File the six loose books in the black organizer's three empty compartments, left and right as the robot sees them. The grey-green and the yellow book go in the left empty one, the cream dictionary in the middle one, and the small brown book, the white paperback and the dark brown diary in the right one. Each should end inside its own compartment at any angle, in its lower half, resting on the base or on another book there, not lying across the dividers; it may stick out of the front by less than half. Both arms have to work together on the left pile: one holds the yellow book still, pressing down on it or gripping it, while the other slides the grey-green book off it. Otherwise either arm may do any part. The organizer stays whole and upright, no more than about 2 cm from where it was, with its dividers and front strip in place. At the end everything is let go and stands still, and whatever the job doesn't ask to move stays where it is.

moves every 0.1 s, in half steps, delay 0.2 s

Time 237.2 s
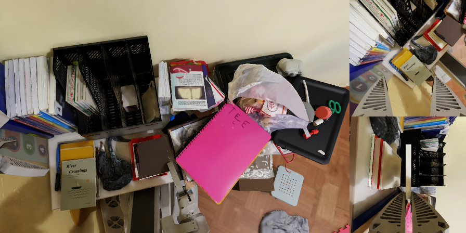C572 R504685266465523591492403521013e598620171 L409636266507600502581495442119e447505207

hold
R496484500506498494490
R492472502513498489490
R492462510515498485490
R489456514517496483490
R491450522519494481490
R491450528519494479490e502496496
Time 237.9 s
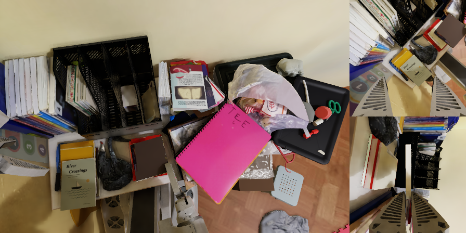C572 R501678266465518592484402513013e598621171 L409636266507600502581495442119e447505207

R494444538517492475490e506488496
R491454528513490473490
R492446536513490469490
R494436548516490467490
R498438548516492465490
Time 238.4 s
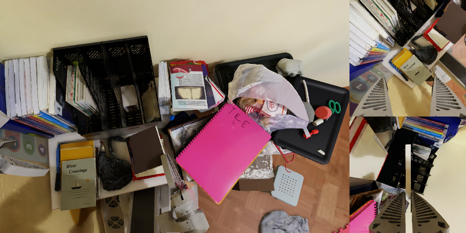C572 R498664273461512591463407496013e599618173 L409636266507600502581495442119e447505207

R500442542516494463490
R500448536516496463490
R501454532514498463490
R501460530514502463490e504494508
R499460528514504465490e500504508
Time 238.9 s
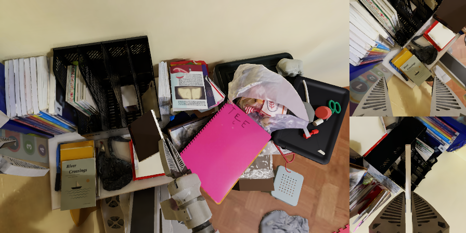C572 R498648283460513591434427481013e603612178 L409636266507600502581495442119e447505207

R495484514508506464490
R493478518510506462490
R491474526512506464490
R489474528514508465490
R484480533512508466490
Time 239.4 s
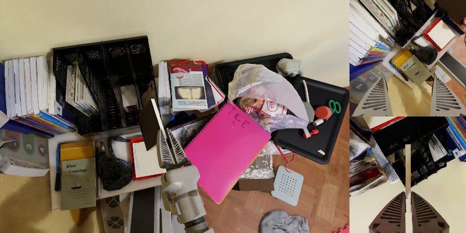C572 R497642288468515594415452479013e602614182 L409636266507600502581495442119e447505207

R478482539509508468490
R474486547509510470490e437588525
R470490555507510472490e423594523
R468516555499508480490
R463518560499504486490
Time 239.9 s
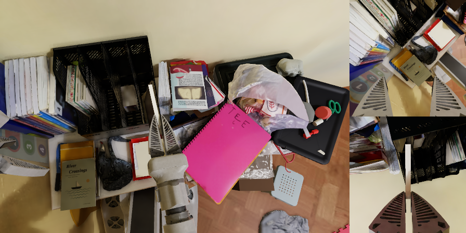C572 R492637299481514597403483484013e590631190 L409636266507600502581495442119e447505207

R471506561503504488490e429554523
R481518557500504494490e438546499
R482546551
R490544542
R496544538498502504490e469520483
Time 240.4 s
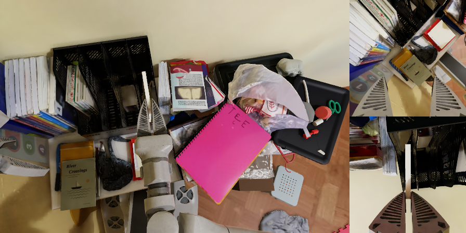C572 R485642312485516598401490486013e575644194 L409636266507600502581495442119e447505207

R495550532498502508490e467524473
R497554518496502506490
R498542510498502504490
R498534506498502504490
R496536502
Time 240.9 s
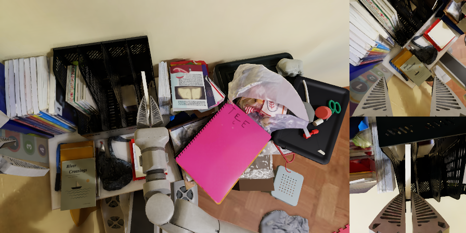C572 R483654319485517597402486487013e568648191 L409636266507600502581495442119e447505207

R498528502498502502490e481512477
R500524502e481512477
R500522500
R502518502
R502512502
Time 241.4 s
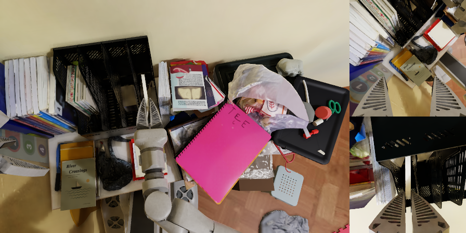C572 R482660319485518597402484488013e565650187 L409636266507600502581495442119e447505207

R500512502
R500512500
R500512500
R500510500
R500506502e492504490
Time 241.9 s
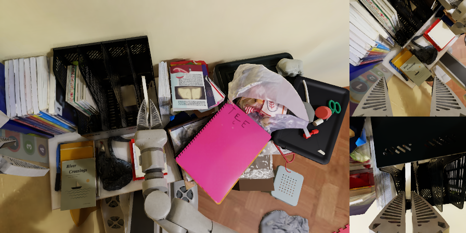C572 R482663319485518597402484488013e564651186 L409636266507600502581495442119e447505207

Re494504490
R504504502
R504504502
R506504502
R504502502
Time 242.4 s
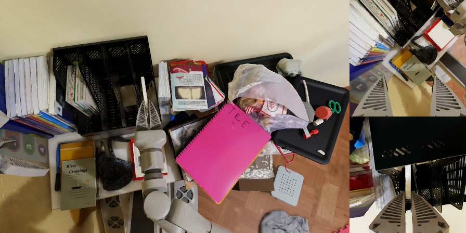C572 R481664319485518597402484488013e563651185 L409636266507600502581495442119e447505207

hold
R502504502
R502506502500500502490
R502508500
R502508500
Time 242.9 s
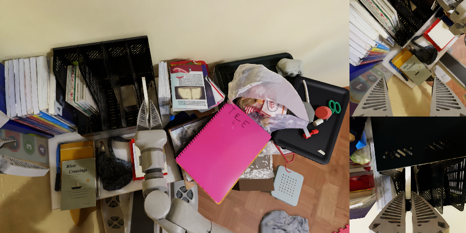C572 R482665319485518597402484488013e563652185 L409636266507600502581495442119e447505207

R502510500
R500506500
R500508498
R500512498
R502514498
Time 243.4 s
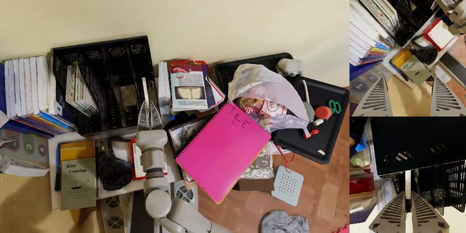C572 R482666320485518597402484488013e563652184 L409636266507600502581495442119e447505207

R502512498
R500500500
hold
hold
hold
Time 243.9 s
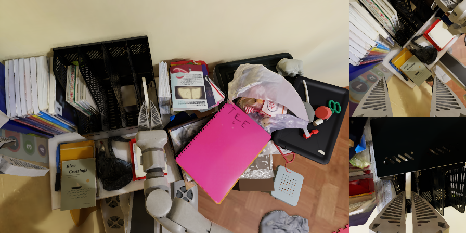C572 R482667320485518597402483488013e563652184 L409636266507600502581495442119e447505207

hold
hold
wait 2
R500502500502500500517
R500502500502500500517
R500500500500500500514
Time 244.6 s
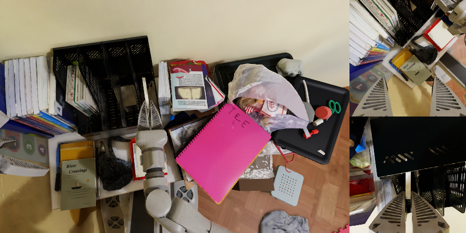C572 R482667320485518597402483488014e563652184 L409636266507600502581495442119e447505207

R496498498
hold
hold
hold
R501488488
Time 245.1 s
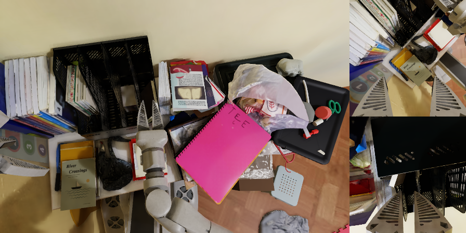C572 R482667320486518597402483488028e563652184 L409636266507600502581495442119e447505207

R503474478
R508454458
R512436445
R495456444492496504472
R474486447484492507472e497502468
R460512456479490511491e479510469
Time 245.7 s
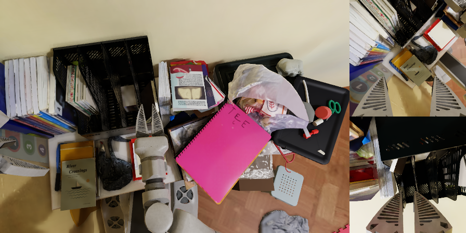C572 R483657311485518597402482488019e566650181 L409636266507600502581495442119e447505207

R446534458475490513500
R455532468479492511500
R457530472481492511500
R453534470477490511500
R455532472479490511500e469510487
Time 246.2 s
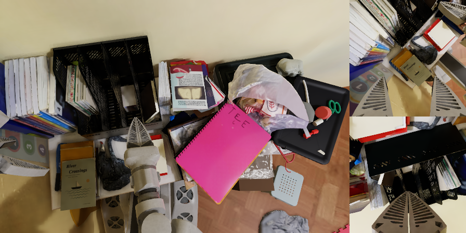C572 R471662300473535590406470484000e562652177 L409636266507600502581495442119e447505207

R457528474482492509500e463512484
R448542464477490511500
R451538470477490511500
R451536476478490509500
R449536480480490509500
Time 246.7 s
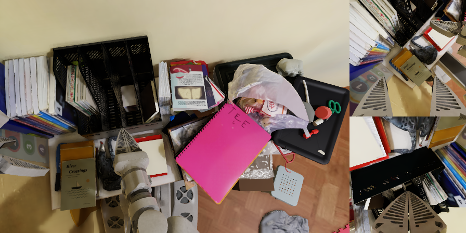C572 R459671293462547580411458483000e556654176 L409636266507600502581495442119e447505207

R455530484482492509500e466508506
R451530486480490509500e461508514
R443534483475488511500
R456524492482490509500
R454524496479490511500
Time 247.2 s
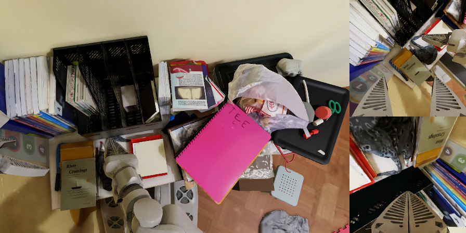C572 R444682285449559563417446484000e547656180 L409636266507600502581495442119e447505207

R444532496471486513500
R446528502469484513500
R452522508469486513500
R457518512469486513500
R463516516469486513500
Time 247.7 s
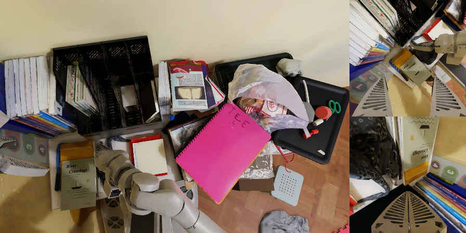C572 R432689283437566542425435489000e541656191 L409636266507600502581495442119e447505207

R471514519469486513500
R477512519469488513500
R483516519473490511500
R485520517478492509500
R493512514488494505500
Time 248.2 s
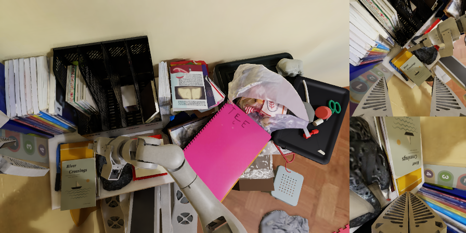C572 R423695284425565512434425503000e534651210 L409636266507600502581495442119e447505207

R496512506
R494514502
R496520500
R498516500
R500512500
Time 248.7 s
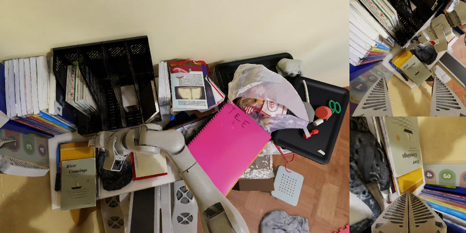C572 R421699285423564506436423505000e532649216 L409636266507600502581495442119e447505207

R500512500
R500508500
R500508500
R500510500
R500510500
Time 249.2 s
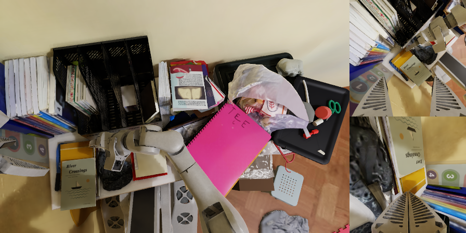C572 R421702285423564506436423506000e532649216 L409636266507600502581495442119e447505207

R500508500
R502508500
R504508500
R504508498
R504508498
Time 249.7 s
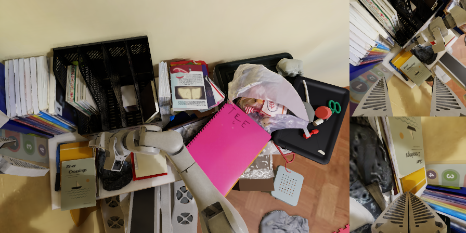C572 R420702286423563506437422505000e532649216 L409636266507600502581495442119e447505207

R504508500
R504508500
R504508498
R504508498 L500506500502508500460
R504508500 L500512502502516502460
R504508500 L502522502502526502460
R504508498 L504528502504534502460e464486498
R504508498 L506520500502524500460e464486496
R504508500 L510518500504524498460
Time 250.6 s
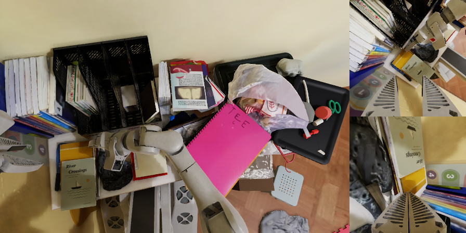C572 R420702286423563506437422505000e532649216 L408639267505600503572498431054e445504207

R504508500 L506526504506532502473
R504508498 L508520500502522500494
R504508498 L506520500502524500500
R504508498 L504526502504532502500
R504508500 L506520498502522500500
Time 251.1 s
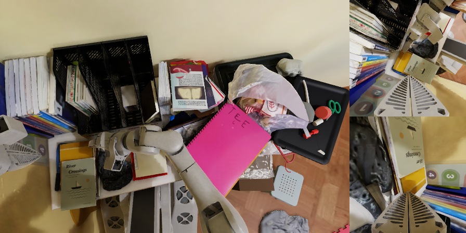C572 R420702286423563506437422505000e532649216 L409644268504600505555501416000e440503208

R504508500 L504522498502524500500
R504508498 L500526502504532502500
R504508498 L506520498502522500500
R504508498 L506522498502522500500
R504508498 L502528500504532502500e501512522
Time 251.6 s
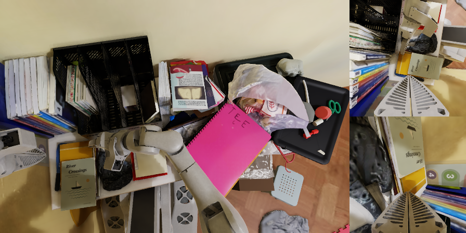C572 R420702286423563506437422505000e532648216 L409649269504600507533505406000e437503211

R504508498 L504520498502522500500e505512518
R504508498 L504520496500522500500
R504508498 L500526500502532502500
R504508498 L504520500502524500500
R504508498 L506520502504522500500
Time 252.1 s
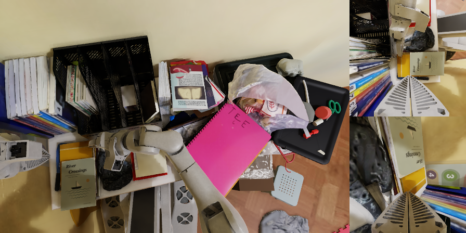C572 R420702286423563506437422505000e532648216 L409654269504600508510508401000e437505214

R504508498 L502526504504532502500
R504508498 L504520498502522500500
R504508498 L504520500502522500500
R504508498 L502526502504532502500e505516522
R504508498 L504520500502522502500e507514518
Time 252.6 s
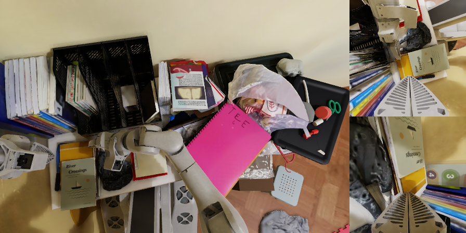C572 R420702286423563506437422505000e532648216 L409659270504599510487511401000e435507219

R504508498 L502520500502522502500
R504508498 L502526504504532502500
R504508498 L504520500502522500500
R504508498 L504520500502522500500
R504508498 L504524504504532502500
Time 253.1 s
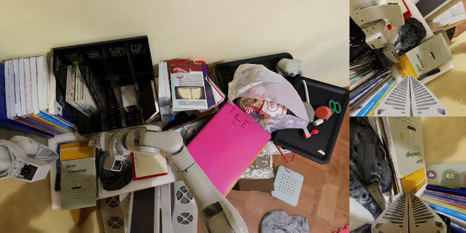C572 R420702286423563506437422505000e532648216 L410665270505599512462513408000e435511224

R504508498 L504520502502522502500
R504508498 L504520502502520502500
R504508498 L500526506504526502500
R504508498 L500526506504524502500
R504508498 L502526506502522502500
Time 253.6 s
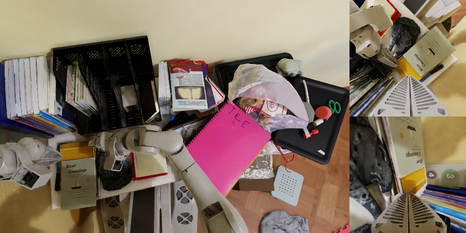C572 R420702286423563506437422505000e532648216 L410670271506599513444514418000e434513227

R504508498 L504528506502522502500
R504508498 L504532508504522502500
R504508498 L502524506502518500500
R504508498 L502524504502518500500
R504508498 L502526506504518502500e509524520
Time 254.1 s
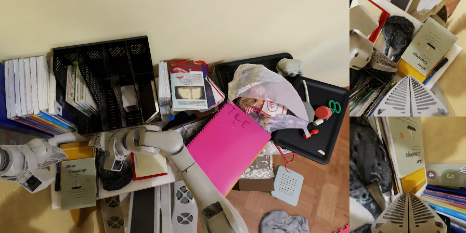C572 R420702286423563506437422505000e532648216 L411677272507599515428515433000e434519233

R504508498 L500530506502518502500e511526523
R504508498 L502532504502520502500
R504508498 L502532508502520502500
R504508500 L502530506502520502500
R504508498 L502526506502518502500
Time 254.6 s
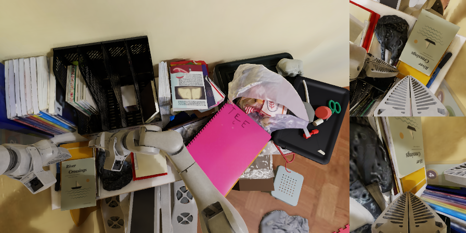C572 R420702286423563506437422505000e532648216 L412683273509598516418516444000e435523237

R504508498 L502524506502516502500
R504508498 L504522506502514502500
R504508498 L504520506502512502500
R504508498 L502518506502512500500
R504508498 L502516506502512500500
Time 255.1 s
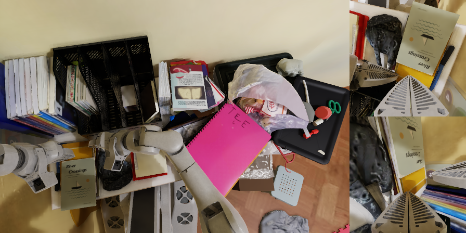C572 R420702286423563506437422505000e532648216 L412689274509598516411515456000e436529241

R504508498 L500514504502510502500
R504508498 L500512504502508502500
R504508498 L502512504502508500500
R504508498 L502512504502508500500
R504508498 L500510504500508500500
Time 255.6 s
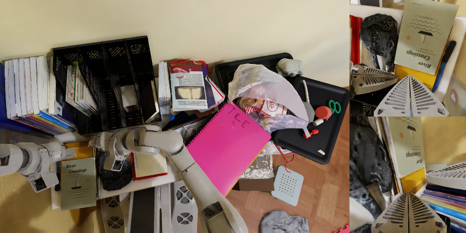C572 R420702286423563506437422505000e532648216 L412693275510598516408515464000e437532243

R504508498 L500508504500506500500
R504508498 L500508502500506502500
R504508498 L500506502
R504508498 L500506504502504500500e492502504
R504508498 L502506504502504500500e490502504
